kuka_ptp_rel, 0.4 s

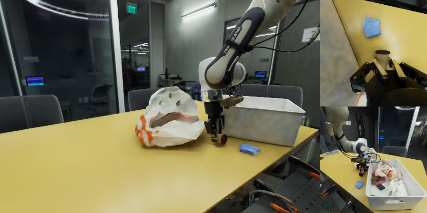R joints -8 21 14 -135 -13 141 -1, 452 44 28, -20 -5 -98, -29 96 1, 40. Camera 2 560 341, 86 -45 -25, -46 -89 -1

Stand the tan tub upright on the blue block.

PTP_REL {A1 -0.95, A2 -2.44, A3 0.41, A4 -3.35, A5 0.59, A6 4.27, A7 -0.80}
GRIP(70.1)
